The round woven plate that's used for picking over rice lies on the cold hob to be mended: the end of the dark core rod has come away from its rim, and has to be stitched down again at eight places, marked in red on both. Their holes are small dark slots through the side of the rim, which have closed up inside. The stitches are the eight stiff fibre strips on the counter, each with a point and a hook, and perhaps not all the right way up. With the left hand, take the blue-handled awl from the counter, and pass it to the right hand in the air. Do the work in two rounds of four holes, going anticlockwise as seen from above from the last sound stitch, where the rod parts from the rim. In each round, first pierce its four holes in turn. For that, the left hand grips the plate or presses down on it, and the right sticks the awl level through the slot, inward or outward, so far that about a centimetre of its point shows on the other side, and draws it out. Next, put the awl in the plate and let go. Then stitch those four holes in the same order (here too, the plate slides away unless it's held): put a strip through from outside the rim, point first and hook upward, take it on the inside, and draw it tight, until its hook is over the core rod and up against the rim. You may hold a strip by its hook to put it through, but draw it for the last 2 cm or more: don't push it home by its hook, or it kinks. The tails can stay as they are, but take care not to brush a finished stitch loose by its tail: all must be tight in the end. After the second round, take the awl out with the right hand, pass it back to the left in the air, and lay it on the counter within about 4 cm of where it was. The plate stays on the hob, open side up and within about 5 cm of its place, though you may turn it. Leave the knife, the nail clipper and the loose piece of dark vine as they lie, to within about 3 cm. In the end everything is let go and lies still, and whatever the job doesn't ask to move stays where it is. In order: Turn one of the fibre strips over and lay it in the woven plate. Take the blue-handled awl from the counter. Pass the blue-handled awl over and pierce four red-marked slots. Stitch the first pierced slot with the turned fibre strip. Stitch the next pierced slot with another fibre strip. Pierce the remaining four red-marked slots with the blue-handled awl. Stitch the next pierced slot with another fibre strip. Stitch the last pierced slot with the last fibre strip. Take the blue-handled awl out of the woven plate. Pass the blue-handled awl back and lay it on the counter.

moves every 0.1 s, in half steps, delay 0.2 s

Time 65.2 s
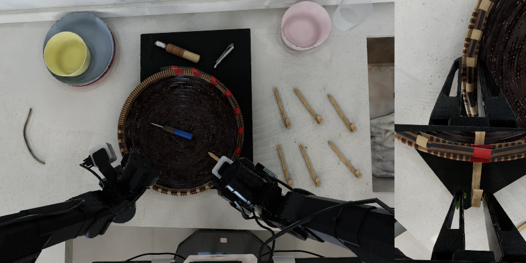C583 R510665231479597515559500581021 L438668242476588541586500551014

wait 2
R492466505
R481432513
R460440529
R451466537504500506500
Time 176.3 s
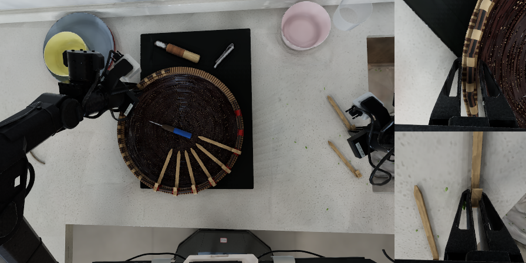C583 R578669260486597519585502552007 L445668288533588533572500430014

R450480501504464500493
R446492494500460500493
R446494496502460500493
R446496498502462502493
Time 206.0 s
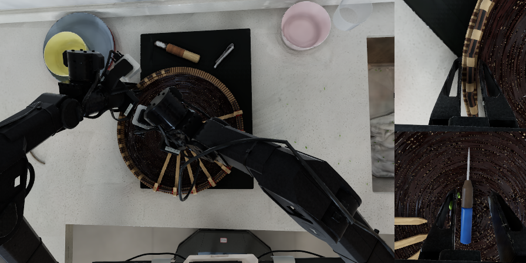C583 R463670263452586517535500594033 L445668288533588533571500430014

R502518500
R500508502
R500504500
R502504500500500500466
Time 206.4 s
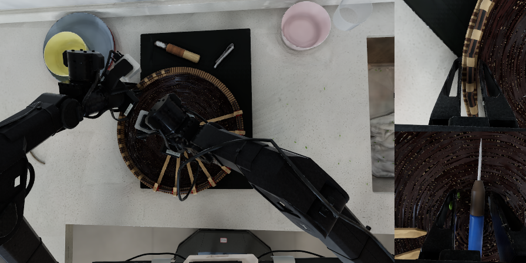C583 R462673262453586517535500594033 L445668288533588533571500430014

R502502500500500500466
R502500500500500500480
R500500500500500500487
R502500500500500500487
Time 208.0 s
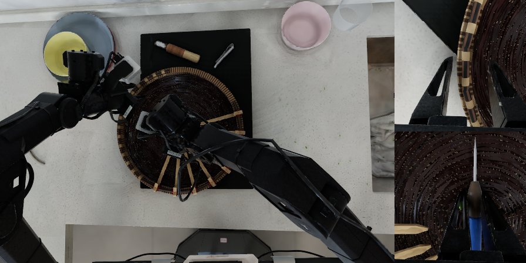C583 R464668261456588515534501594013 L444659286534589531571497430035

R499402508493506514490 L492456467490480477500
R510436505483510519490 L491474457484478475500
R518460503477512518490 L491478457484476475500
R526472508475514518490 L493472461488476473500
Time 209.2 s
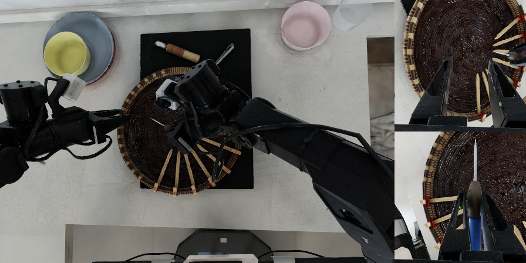C583 R470645260428569491543554573013 L446639267563570534578443473035

R524472508477516518490 L539484461488478473500
R524474506477514518490 L551484459490480473500
R522474506477514520490 L561486462490480473500
R524474506477514520490 L567490463490480473500
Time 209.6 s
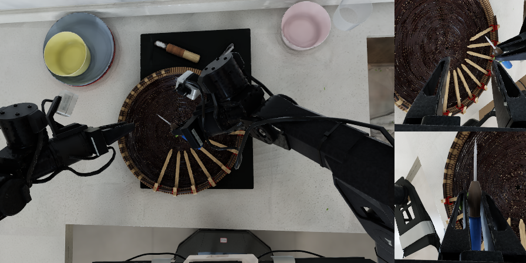C583 R475641260418555485540574554013 L453635260569559542566425496042

R516482505487508511490 L546496473495490484500
R516482505487508511490 L546496471493492483500
R516476503481512517490 L556492474490482477500
R516484505487510513490 L550494473495490484500
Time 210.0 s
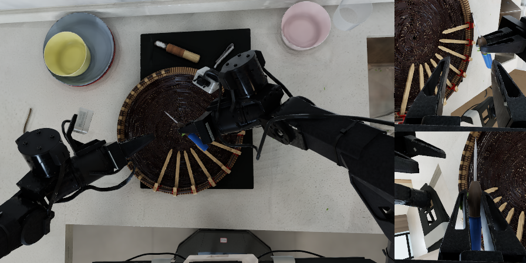C583 R477638260413546484536583542013 L462634256571553547557418507042

R516484505489508511490 L548498473495492486500
R514480503485508513490 L546496477491488483500
R514482503485508513490 L550498473491492483500
R510488505493506508490 L529504482495496492500
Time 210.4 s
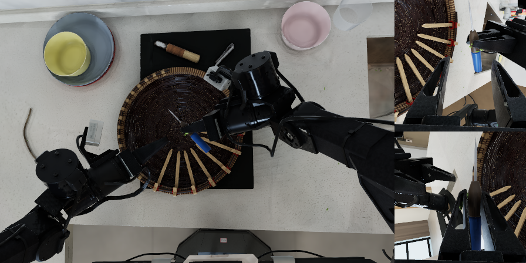C583 R480636260408537484531591529013 L471631252572545552544412516042

R504492504 L525504486496496494500
R502494504 L523504488495492492500
R500494504 L527502486495494492500
R500494504 L521504487494496494500
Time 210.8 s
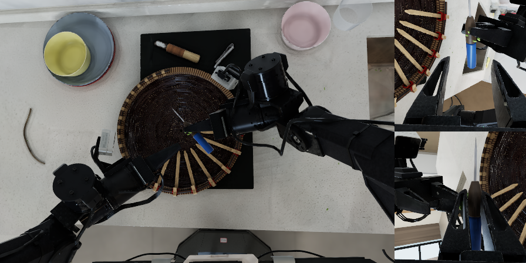C583 R481635260407533485529592525013 L477630249573541555536409521042

R500494502 L519504489496498496500
R500496502 L515504491496496496500
L515504491496496496500
L515504491496496496500
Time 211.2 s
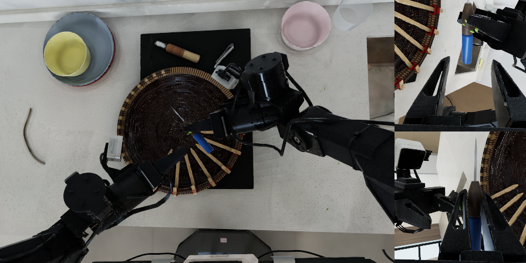C583 R481634260407533486529592525013 L480630248572540556532408524042

L513504493
L508506495
L502504498
L500504500
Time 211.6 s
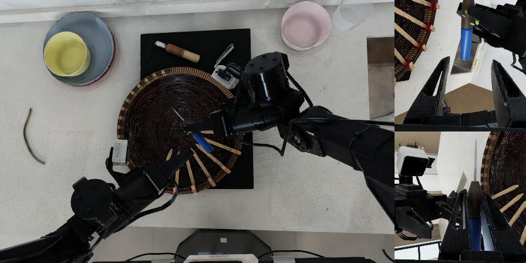C583 R481634260407533486529592525013 L482630247572539557530408525042

L500504500
L500504500
L500504500
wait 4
L525514512502500500500
L548526525504498502500
L549524521
L535512516
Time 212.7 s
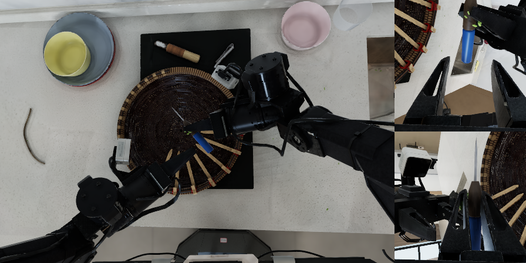C583 R481634260407533486529592525013 L487634249571540558531408526042

L525502518
L517500515
L512502507
L506496504504500500460
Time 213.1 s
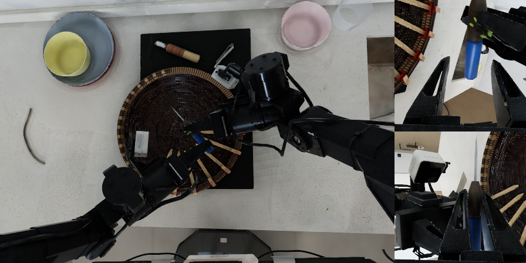C583 R481634260407533486529592525013 L491636252571540558531408525042

L504494502504500500460
L504494502502500498472
L502498500500500500488
L502500500500500500488
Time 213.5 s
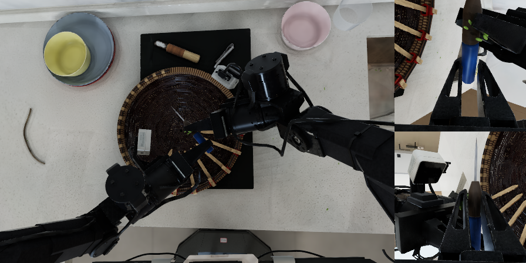C583 R481634260407533486529592525013 L492635252571539559530408524013

L502500500500500500488
R500498500500500500528
R500500500500500500528
R500500500500500500521
L500496502
hold
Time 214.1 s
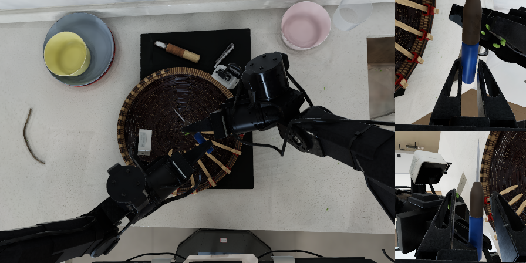C583 R481634260407533486529592525039 L492635252571539559531408524013

hold
hold
R528490504500500500540
R558480506500500498540
R571474511502504496540
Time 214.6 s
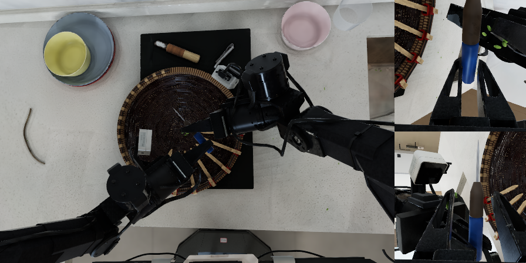C583 R482634260407532485528593525052 L492635252571539559531408524013

R562474502509510487528 L481504509492488501490
R555478492516514477516 L461508517482474501490
R551478482518516473506 L452506523478468500490
R550474479520516471500 L452502525480468501490
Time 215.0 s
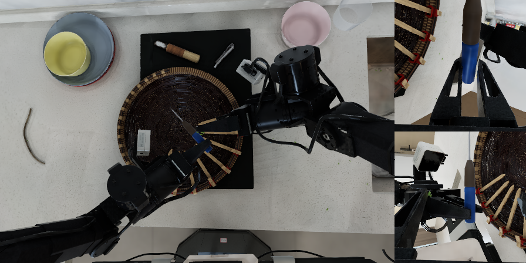C583 R495632262410542493539588527099 L489637253566544561529410533013

R548472475520516471500 L450504527480468503490
R546470475520514473500 L450504527480468503490
R546472475520514473500 L450504527480468501490
R546474475520514473500 L450504527480468501490
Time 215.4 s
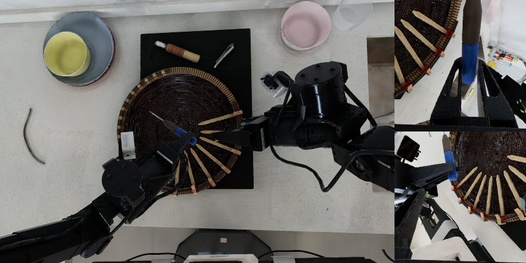C583 R505629258423563512563571531100 L479639258549556567519418554013

R546476473520514473500 L448506524480466503490
R546476475520514473500 L448504526480466503490
R546476475520514473500 L450504527480468501490
R546478473518514473500 L450504527480468501490
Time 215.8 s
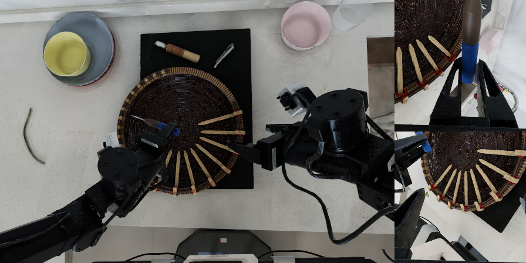C583 R515626255440575529580552531100 L469641262533567567506428569013

R544478473518514473500 L448504526480468503490
R544480473518514473500 L448504526478468502490
R523486482509506485500 L450504527478466502490
R505494488 L450506527480466503490
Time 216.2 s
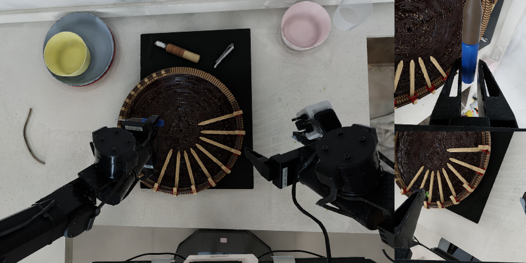C583 R523623252459580544591533526100 L461642266520576562491438578013

R500498496 L450510525478468502490
L448512524478468504490
L450510527478468502490
L450512525478468502490
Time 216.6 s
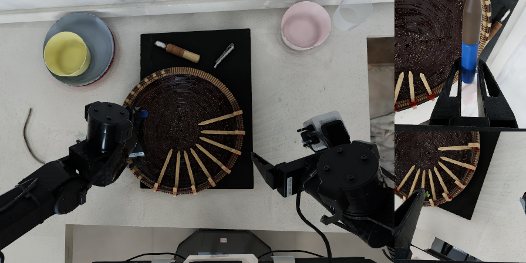C583 R524623250460580544591531527100 L451643270505585553473450583013

L448512524478466502490
L450510525478468502490
L452512525478468502490
L452514525478468500490
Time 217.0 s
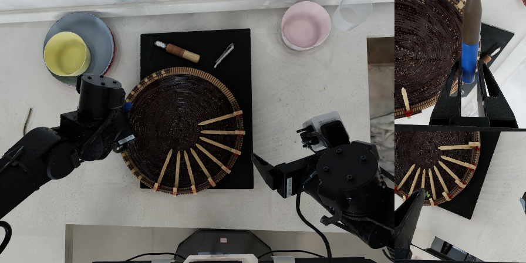C583 R524623250460580544591531527100 L442645274494592539455463581013

L454522523480468497490
L454526523480466495490
L457532519482466493490
L459536519485466491490
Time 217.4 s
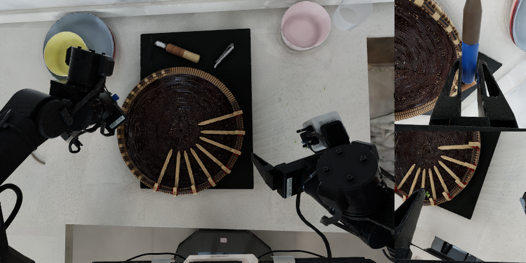C583 R524623250460580544591531527100 L434648278489597523437475573013

L459542517485466489490
L461546517485466487490
L461548515487466487490
L465546514489468487490
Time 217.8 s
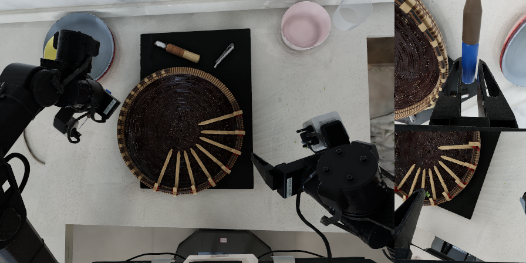C583 R524623250460580544591531527100 L427656282494599511419488558013

L473532508493480491490
L482528505494488496490
L490526503496492496490
L490526503498494498490
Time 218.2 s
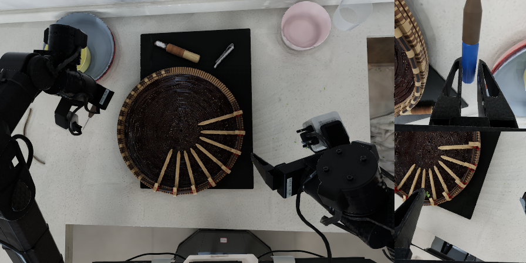C583 R524623250460580544591531527100 L423662284499600505411497545013

L490526501498494498490
L492522499498494498490
L492520499
L492520499496496500490
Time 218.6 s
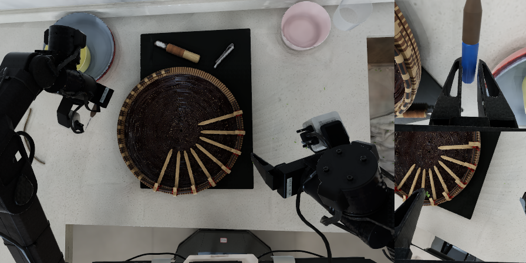C583 R524623250460580544591531527100 L421666285501600504409499542013

L492520499
L492516499498496498490
L494508500
L496504498
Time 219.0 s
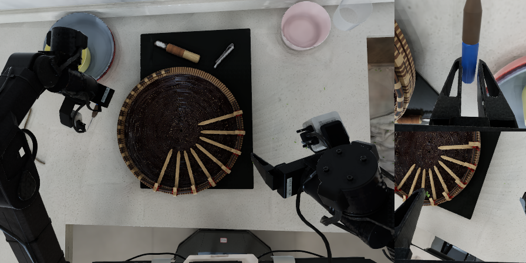C583 R524623250460580544591531527100 L421669285501600503409500541013

L496504498
L498504498
L498502498
hold
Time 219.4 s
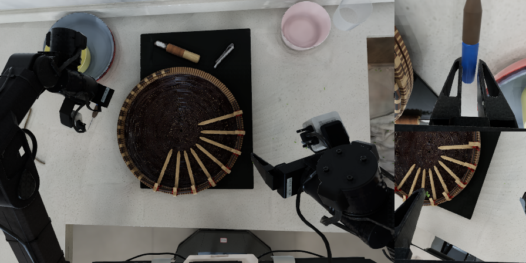C583 R524623250460580544591531527100 L420670284502600503408500540013

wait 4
L498520498496500502490
L498540498
L498542498
L498532498
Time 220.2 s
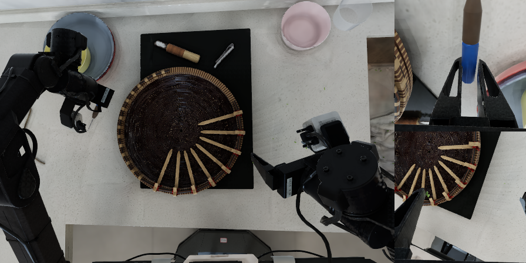C583 R524623250460580544591531527100 L420672285502600502408501540013

L498516498
L500508500
L500504500498500502524
L500502500498500502524
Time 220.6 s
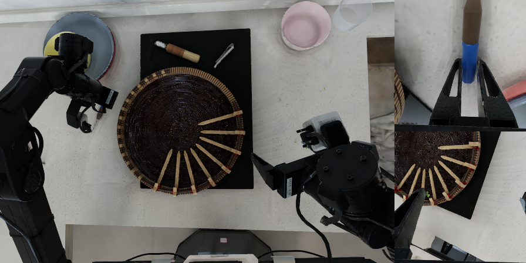C583 R524623250460580544591531527100 L420677284501600501408501540015

L500502500500500500518
hold
hold
hold
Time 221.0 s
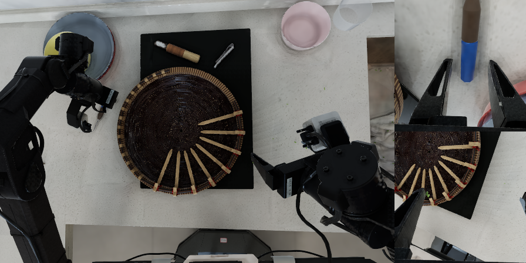C583 R524623250460580544591531527100 L420677284501600501408501540035

hold
L498462494
L497424490
L491400483502500500540
L487394485506500500540
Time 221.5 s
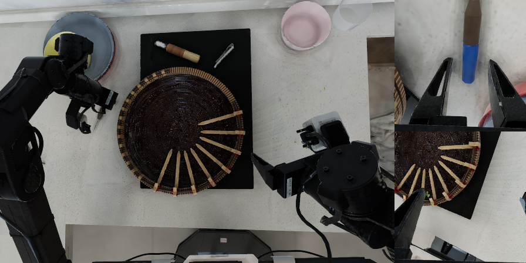C583 R524623250460580544591531527100 L420670282501600498408502540042

L482402467504500500540
L479408458502500500532
L486442469500500500520
L495478490500500500507
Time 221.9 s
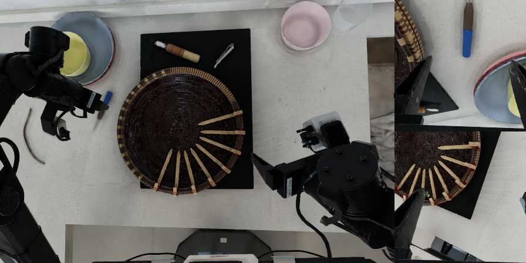C583 R524623250460580544591531527100 L416652276500600501408500539096

hold
hold
hold
hold
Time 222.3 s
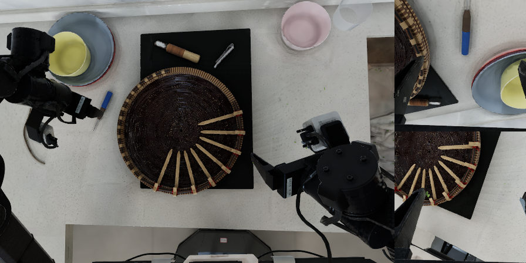C583 R524623250460580544591531527100 L416651275500600501408500539100

hold
hold
hold
hold
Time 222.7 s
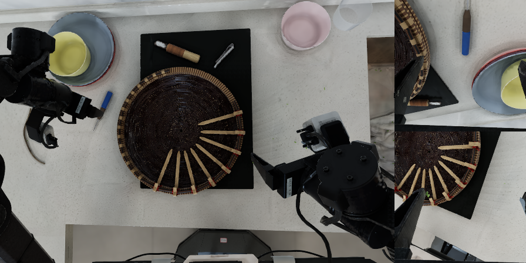C583 R524623250460580544591531527100 L416651275500600501408500539100

hold
hold
hold
hold
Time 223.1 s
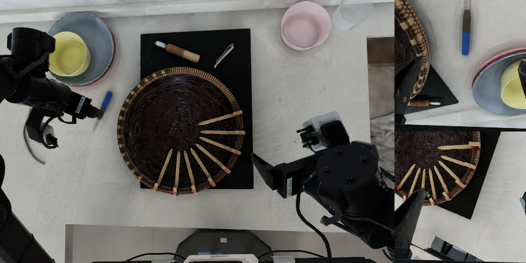C583 R524623250460580544591531527100 L416651275500600501408500540100

hold
hold
hold
hold
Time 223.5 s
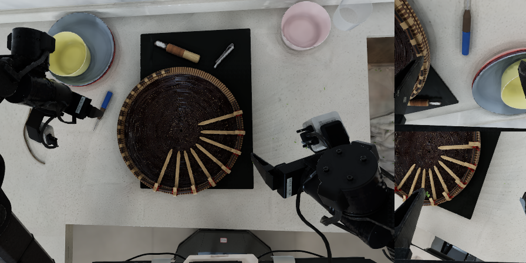C583 R524623250460580544591531527100 L416651275500600501408500540100

done
